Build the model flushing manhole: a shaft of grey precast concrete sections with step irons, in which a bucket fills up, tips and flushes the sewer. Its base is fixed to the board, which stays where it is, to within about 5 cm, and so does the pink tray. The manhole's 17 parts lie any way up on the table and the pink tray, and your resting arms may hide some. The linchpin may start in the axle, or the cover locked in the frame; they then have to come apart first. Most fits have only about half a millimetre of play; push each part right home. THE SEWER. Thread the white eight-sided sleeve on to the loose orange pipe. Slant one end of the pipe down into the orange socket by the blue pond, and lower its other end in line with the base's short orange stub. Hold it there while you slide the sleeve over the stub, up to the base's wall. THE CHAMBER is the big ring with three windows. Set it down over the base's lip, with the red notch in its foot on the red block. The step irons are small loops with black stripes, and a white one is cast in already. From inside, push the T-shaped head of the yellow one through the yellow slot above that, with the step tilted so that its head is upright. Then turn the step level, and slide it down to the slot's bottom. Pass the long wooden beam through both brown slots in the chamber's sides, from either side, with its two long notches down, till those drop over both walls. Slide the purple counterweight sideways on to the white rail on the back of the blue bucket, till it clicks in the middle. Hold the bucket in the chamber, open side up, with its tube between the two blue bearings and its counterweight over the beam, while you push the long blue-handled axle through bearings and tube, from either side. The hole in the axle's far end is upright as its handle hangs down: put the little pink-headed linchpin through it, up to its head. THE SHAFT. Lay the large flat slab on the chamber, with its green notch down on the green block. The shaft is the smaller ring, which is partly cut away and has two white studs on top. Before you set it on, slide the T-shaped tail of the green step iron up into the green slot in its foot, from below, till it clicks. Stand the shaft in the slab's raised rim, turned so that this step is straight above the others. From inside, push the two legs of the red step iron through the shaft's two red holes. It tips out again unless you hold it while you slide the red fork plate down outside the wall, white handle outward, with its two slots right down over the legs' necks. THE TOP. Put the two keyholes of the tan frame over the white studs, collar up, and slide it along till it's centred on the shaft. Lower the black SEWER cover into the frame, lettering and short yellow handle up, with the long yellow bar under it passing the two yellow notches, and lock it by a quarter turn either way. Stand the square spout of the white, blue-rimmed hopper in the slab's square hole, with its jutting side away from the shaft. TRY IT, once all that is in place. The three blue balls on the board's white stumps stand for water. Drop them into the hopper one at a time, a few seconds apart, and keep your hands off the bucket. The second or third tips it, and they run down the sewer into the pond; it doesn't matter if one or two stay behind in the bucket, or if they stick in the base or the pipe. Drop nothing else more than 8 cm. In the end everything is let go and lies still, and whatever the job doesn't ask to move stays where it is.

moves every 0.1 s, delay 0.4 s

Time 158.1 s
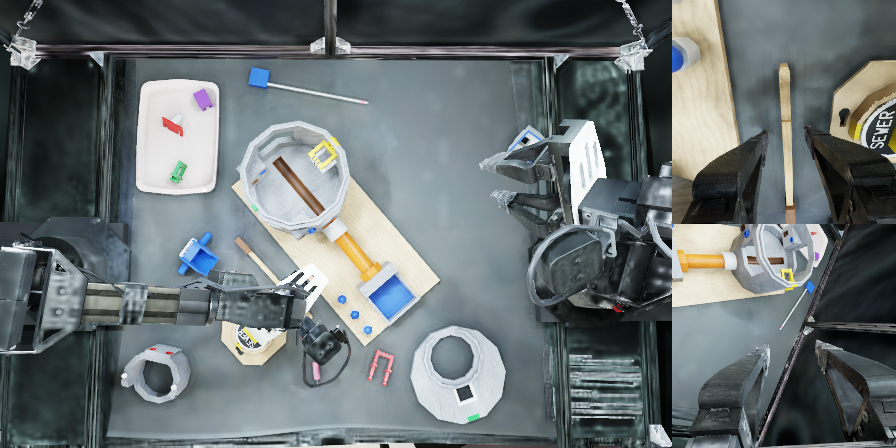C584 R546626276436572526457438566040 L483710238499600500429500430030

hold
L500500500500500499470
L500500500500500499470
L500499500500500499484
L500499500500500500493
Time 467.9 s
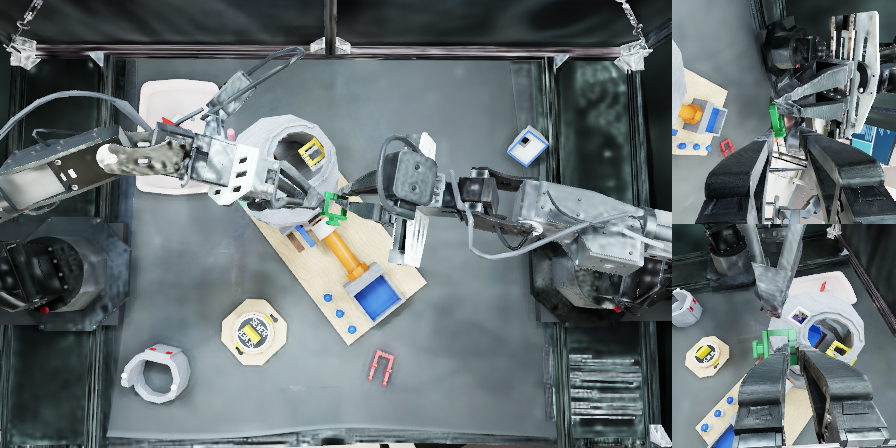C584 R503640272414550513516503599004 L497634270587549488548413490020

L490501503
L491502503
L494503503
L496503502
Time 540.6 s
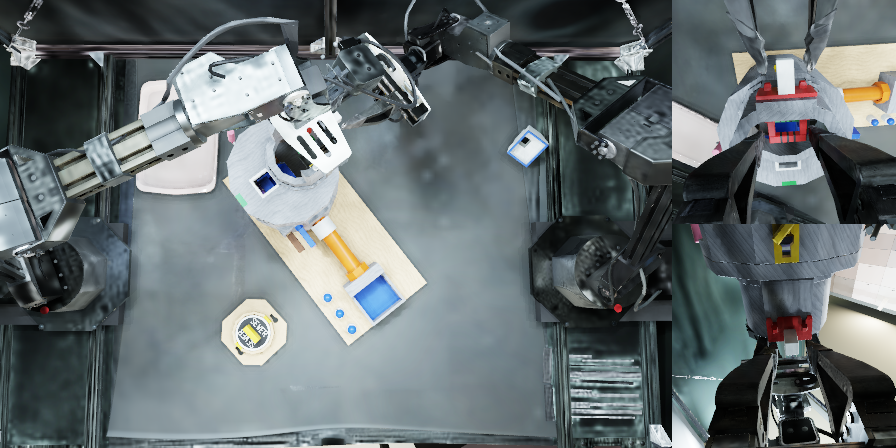C584 R503654303423493437563498423025 L491658295504600503562500421038

R490438487503502473500 L508460466504532496500
R488423481506505477500 L510461455505541494500
R492417479506510481500 L508461451506545493492
R496417480505514484500 L506460450506545493492
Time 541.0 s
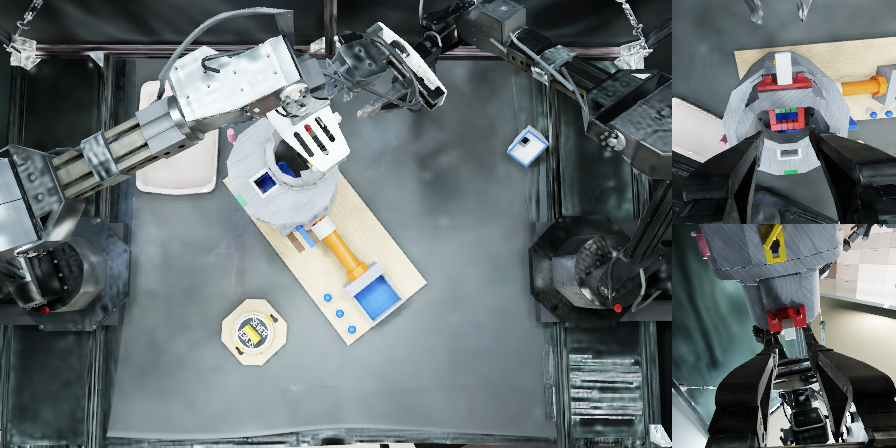C584 R507652308424506436562479424025 L491651293504600503554500416038

R501417481504517489494 L503462449506545493495
R504417480503518492494 L501465448506545494500
R481442475505516503500 L497478439504542497500
R456468469508513512500 L493492430502538500500
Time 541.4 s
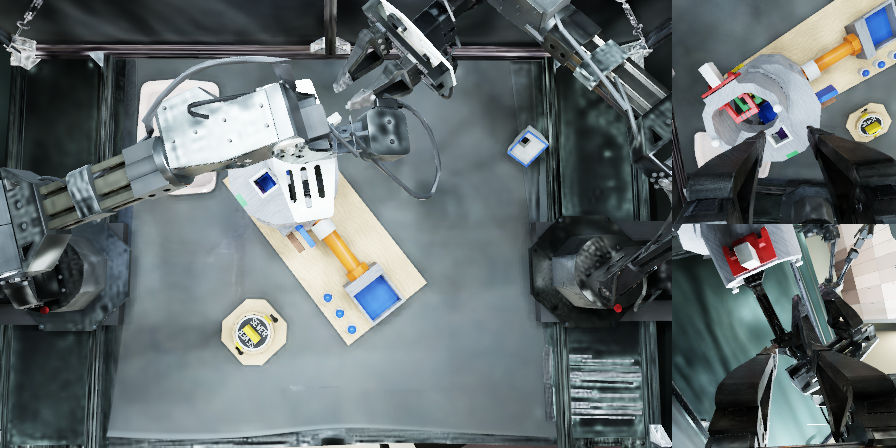C584 R503628301423530443547464419025 L494641278510599505503505400031

R440492462508511516500 L487507425500533504500
R438504458508512516500 L482514425499530506500
R445512456509515514500 L476518427499528508500
R451517452510517511500 L472519430499527508500
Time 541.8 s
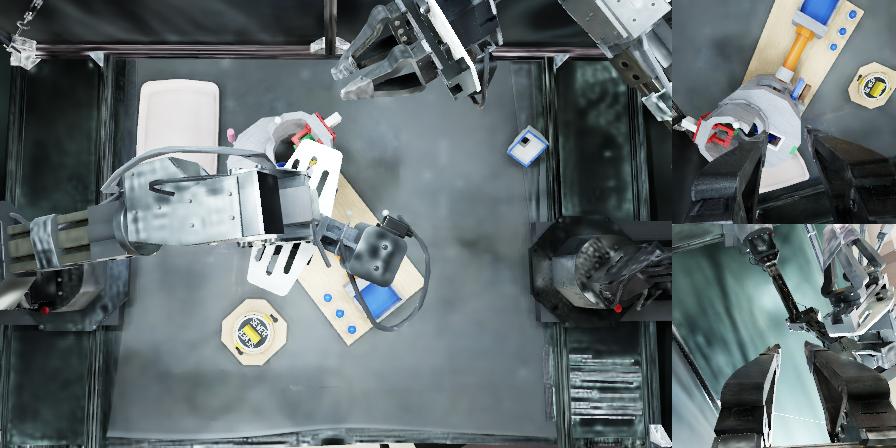C584 R497607293414533460530469410020 L494635259515599504453511412031

R463524450513518508500 L466520432499527508500
R472531450515520505500 L461520434499527508500
R480540465524522500500 L455520438499528509500
R484546479532524497500 L452520441500528509500
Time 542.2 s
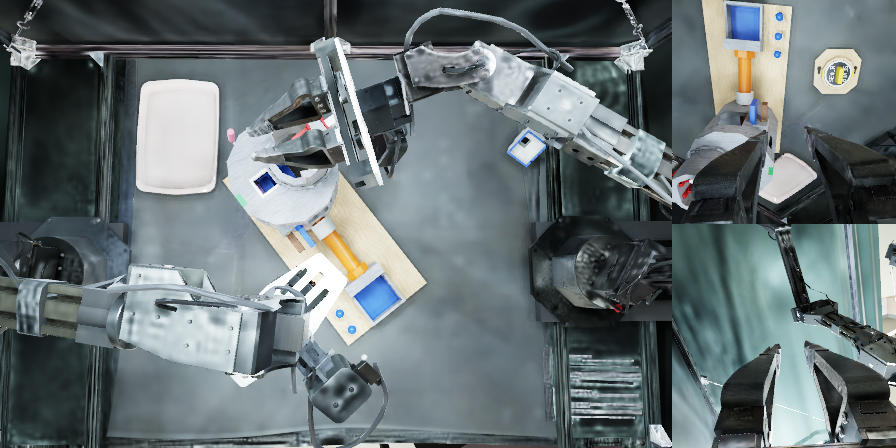C584 R476612276405521477520484403020 L488643233506600500425504434031

R492550489539523491500 L448522447500527509500
R501555492540523486500 L444525451500526509500
R513553490537522483500 L467538479500507504500
R521550486537520481500 L491551505500489498500
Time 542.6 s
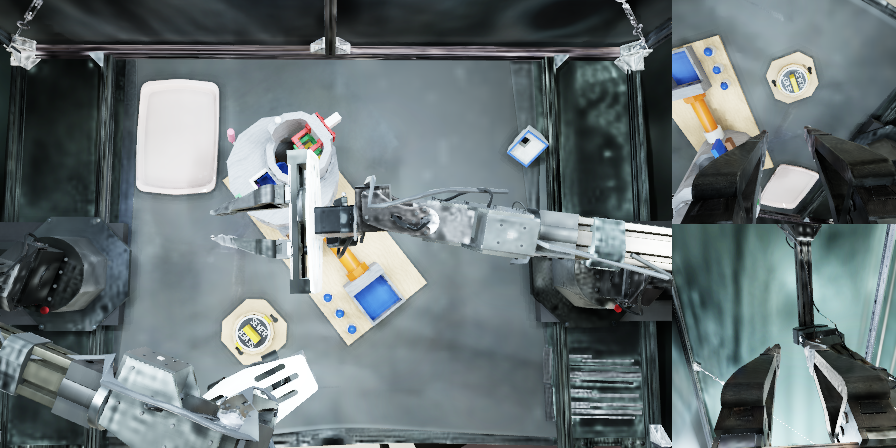C584 R467625260402520506497514401020 L474652212494600501408495462031

R530543485538518478500 L510557530500473494500
R536537486538517477500 L516557540499467493500
R543530485538516476500 L514554543499467492500
R547525485538516475500 L510552541499470492500
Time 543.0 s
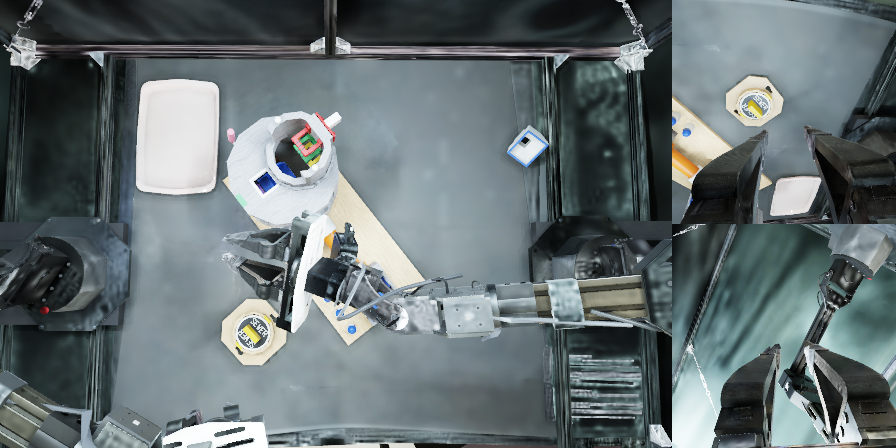C584 R470643255413526541481560423020 L461667201489599503404490475031

R552518482538515474500 L505542528499479494500
R555513481537515474500 L501533517499487497500
R557505478537516475500 L499518506499494499500
R558500476536516475500 L499509502
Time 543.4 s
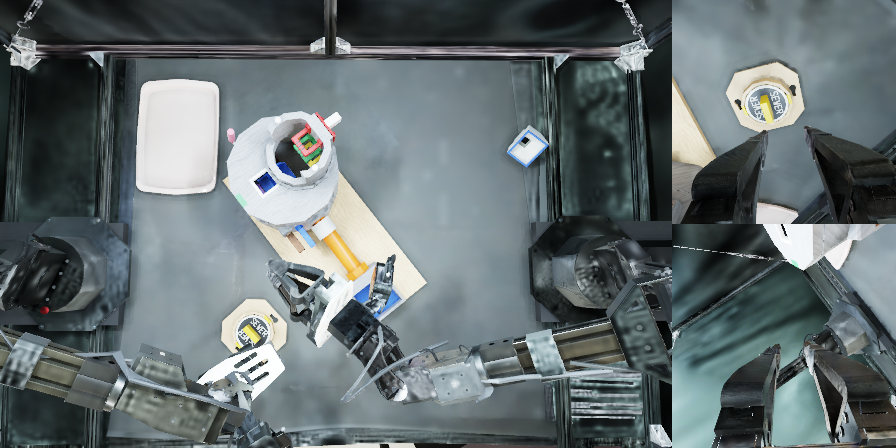C584 R484655250431524568494592461020 L466688216497600501421498439031

R516496469518509495500 L499503500
R474494464501500516500 L499503500
R458493471493497523500 L499502500
R462491477494496520500
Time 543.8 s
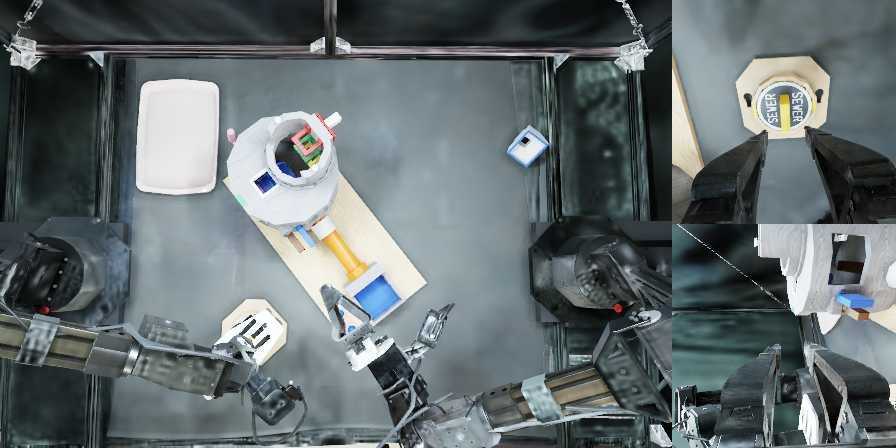C584 R504658242451509587523597503020 L467695221501600500428501431031

R476492487497498512500
R488493495500499507500
R494493500501500504500
R496493501501500503500
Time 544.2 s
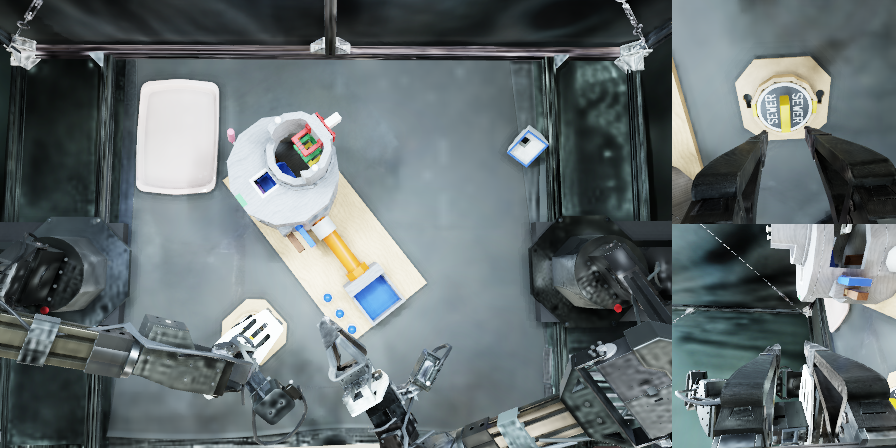C584 R496658231450503586505600499020 L467696221501600500428501431031

R497493501
R497493501
R498495502
R498497502
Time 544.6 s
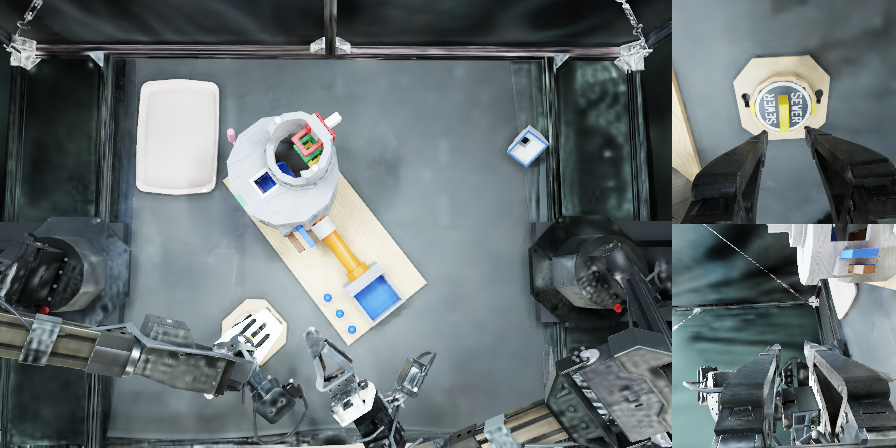C584 R493658229449503586501600497020 L466696221500600500428500430031

R499498501
hold
hold
hold
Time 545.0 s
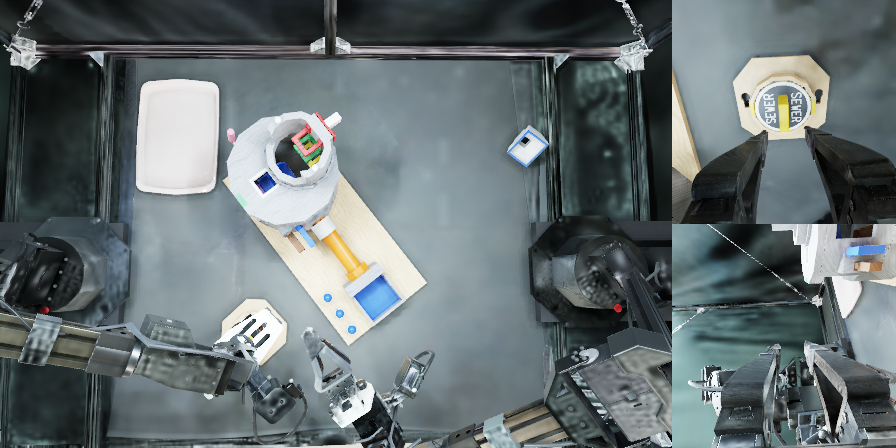C584 R493656229449501586500600498020 L466696221500600500428500430031

L501506500
L501511500500501500500
L501515501
L499516501
L498515501500502500500
L498513501
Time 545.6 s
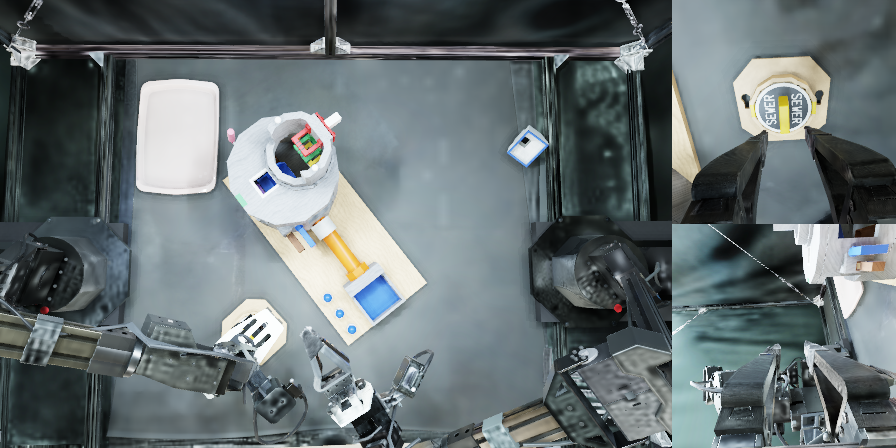C584 R492656229449501586499600499020 L467697220501600500428500430031

L497509501
L497508501
L497509501
L497510501
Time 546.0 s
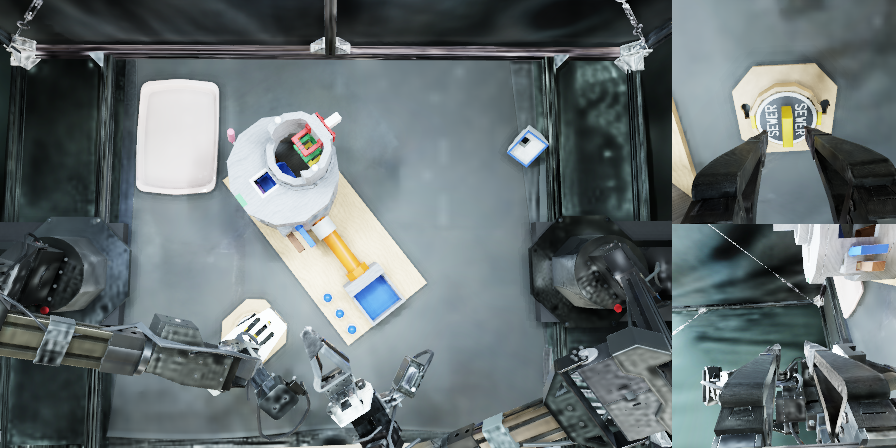C584 R492656229449501586499600498020 L468701220501600499428500431031

L497510501
L497507501
L497504501
L497502501
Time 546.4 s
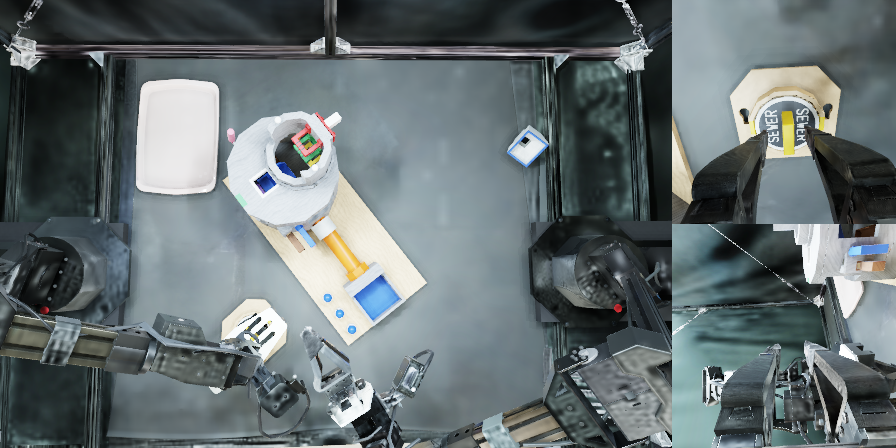C584 R492656229449501586499600498020 L468704220501600499428500431031

L497502501
L497502501
L497502501
L498502501
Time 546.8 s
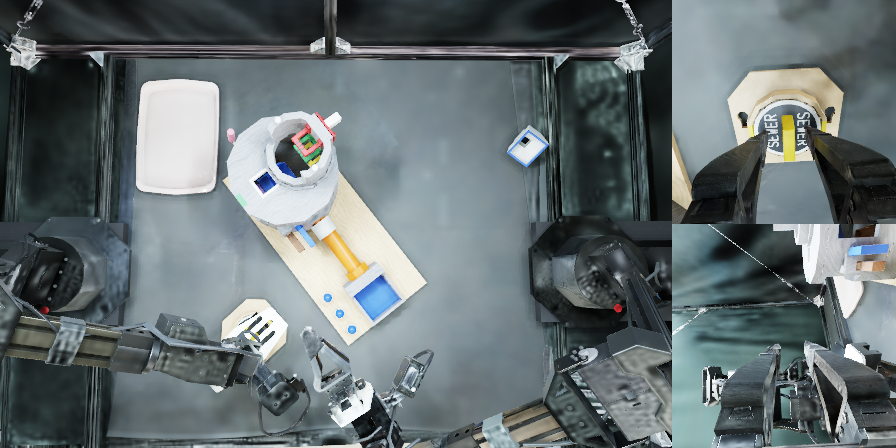C584 R492656229449501586499600498020 L467705220501600499428500431031

hold
hold
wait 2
L500500500500500500469
L500500500500500500469
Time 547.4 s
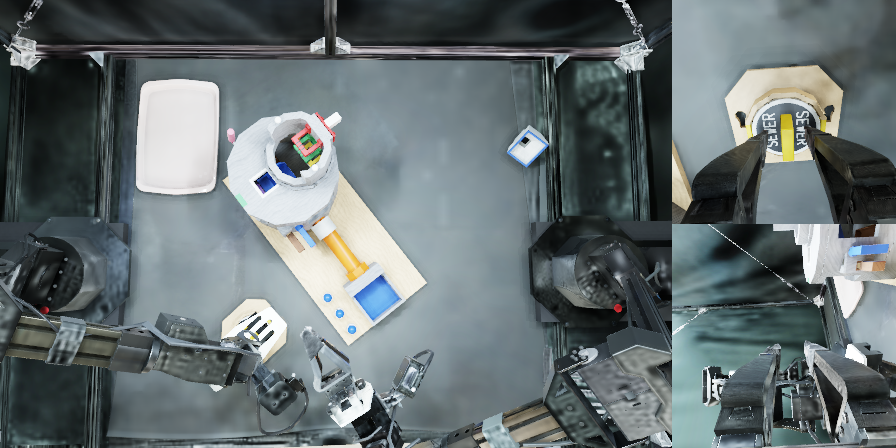C584 R492656229449501586499600498020 L467706220501600499427500431031

L499500500500500500483
L500499500500500500491
L500500500500500500491
L500500500500500500491
hold
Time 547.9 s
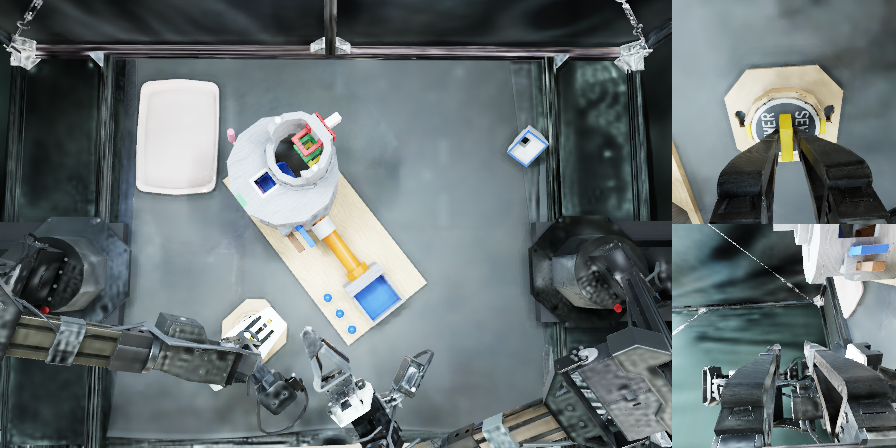C584 R492656229449501586499600498020 L467706221501600500427500431009

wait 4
L499495501
L497491502
L494478505
L492466506
L490453510
L489446513
L491442517
L496440519
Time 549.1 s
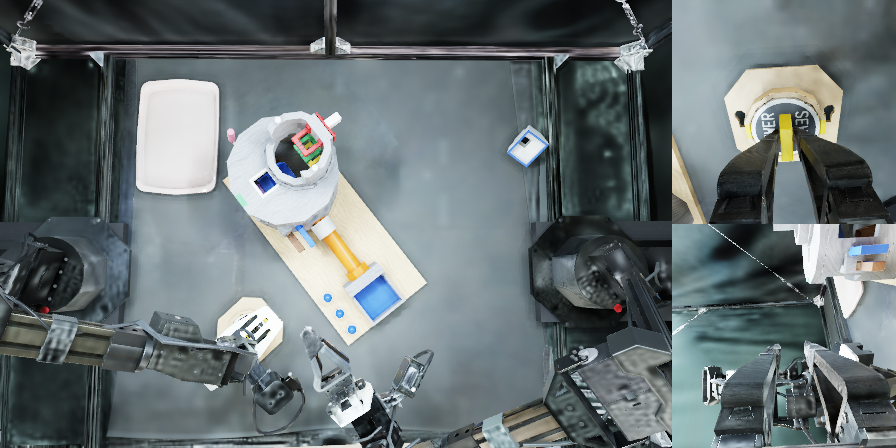C584 R492656229449501586499600498020 L464701222499600500427500432009

L502440522499493498491
L506441523499487498491
L509450521500474498491
L511458518500463497491
